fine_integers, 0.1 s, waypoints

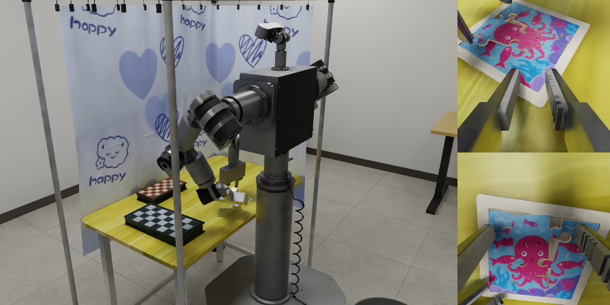R 293 -90 26, 6 0 -100, -9 -100 0, 60. L 226 -34 18, 26 -75 -61, -94 -33 0, 20. Camera -761 1381 901, 55 -76 -34, -81 -59 0
29262,-8965,2630,31351,-1357,901,6037,22591,-3366,1752,19849,-14080,9776,1996

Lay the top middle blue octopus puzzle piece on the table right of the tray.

29003,-8818,2782,31403,-1333,472,6031,22635,-3131,1507,19985,-14115,9659,2071
